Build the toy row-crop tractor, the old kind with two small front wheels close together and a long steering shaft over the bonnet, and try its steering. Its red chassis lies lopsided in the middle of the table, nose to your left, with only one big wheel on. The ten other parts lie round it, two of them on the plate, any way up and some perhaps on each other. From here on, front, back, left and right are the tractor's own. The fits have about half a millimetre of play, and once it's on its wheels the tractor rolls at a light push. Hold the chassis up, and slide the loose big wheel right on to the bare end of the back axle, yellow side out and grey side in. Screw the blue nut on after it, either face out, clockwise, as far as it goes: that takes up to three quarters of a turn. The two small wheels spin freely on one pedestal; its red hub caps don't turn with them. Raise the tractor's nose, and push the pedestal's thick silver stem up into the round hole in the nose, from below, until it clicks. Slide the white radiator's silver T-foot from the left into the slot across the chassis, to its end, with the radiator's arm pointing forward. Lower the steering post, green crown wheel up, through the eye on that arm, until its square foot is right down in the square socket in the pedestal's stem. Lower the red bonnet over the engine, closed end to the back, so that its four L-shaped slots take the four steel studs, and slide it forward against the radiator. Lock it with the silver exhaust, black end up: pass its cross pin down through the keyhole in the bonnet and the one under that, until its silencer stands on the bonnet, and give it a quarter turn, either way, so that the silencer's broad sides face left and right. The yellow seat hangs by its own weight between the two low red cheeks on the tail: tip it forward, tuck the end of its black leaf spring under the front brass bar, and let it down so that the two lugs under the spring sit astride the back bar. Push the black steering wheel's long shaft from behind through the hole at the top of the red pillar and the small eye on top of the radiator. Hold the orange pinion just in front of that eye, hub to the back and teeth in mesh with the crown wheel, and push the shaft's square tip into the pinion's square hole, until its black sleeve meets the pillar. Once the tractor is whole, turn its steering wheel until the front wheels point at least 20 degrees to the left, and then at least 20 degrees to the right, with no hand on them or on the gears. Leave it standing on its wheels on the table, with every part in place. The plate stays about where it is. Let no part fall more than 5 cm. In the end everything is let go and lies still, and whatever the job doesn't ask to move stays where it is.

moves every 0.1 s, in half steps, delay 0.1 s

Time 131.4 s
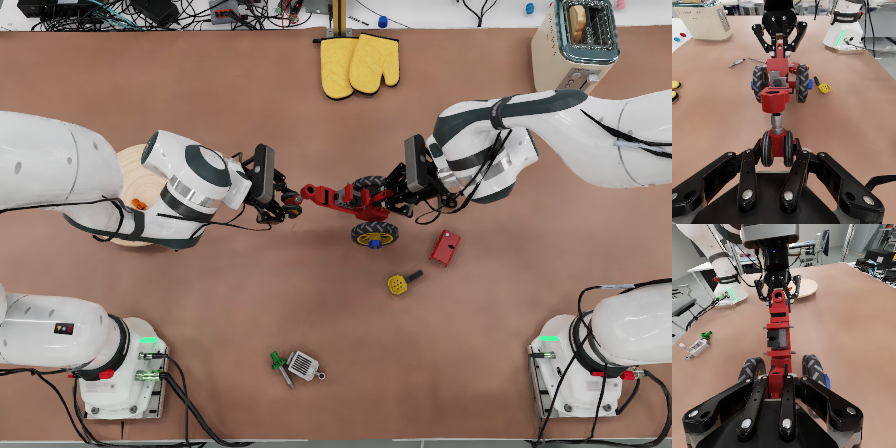C569 R521725349424565497501505600017e620595297 L474729348566575500500499400055e388592288

L502498504
L504498503
hold
hold
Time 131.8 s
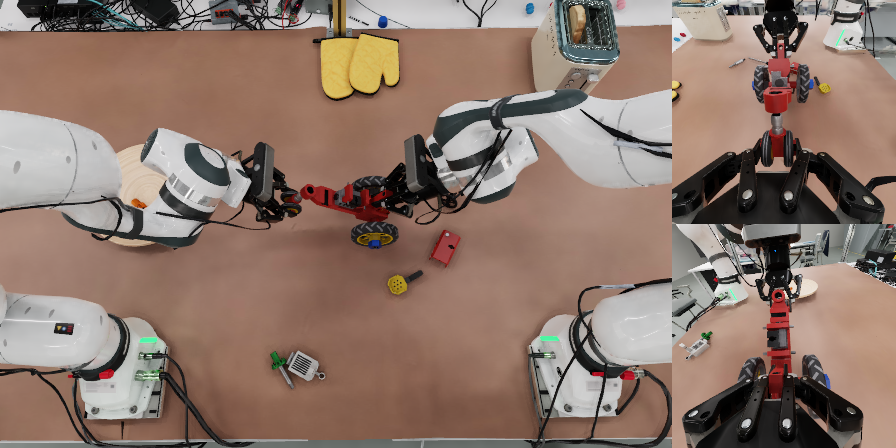C569 R520725349424565497500505600017e620595297 L474728349566575500500499400055e388592288

hold
hold
hold
hold
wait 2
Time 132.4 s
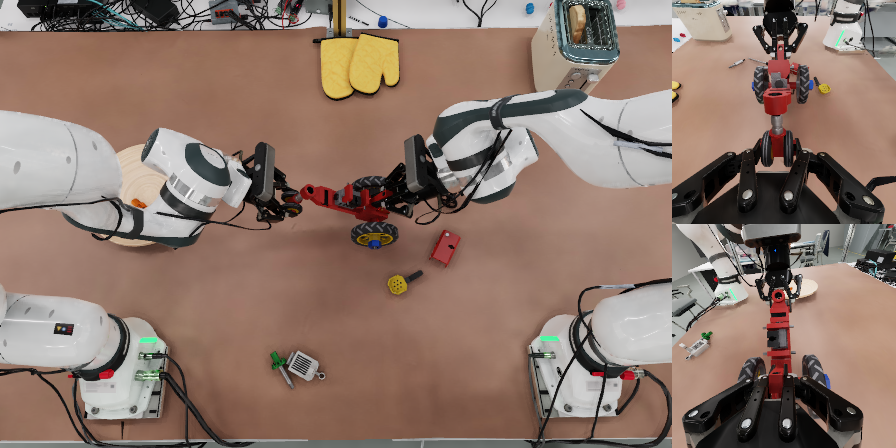C569 R520725349424565497500505600017e620595297 L475728349566575500500499400055e388592288

hold
L504502503
L508500502497500499490
L508500502
L507502501
L504504500
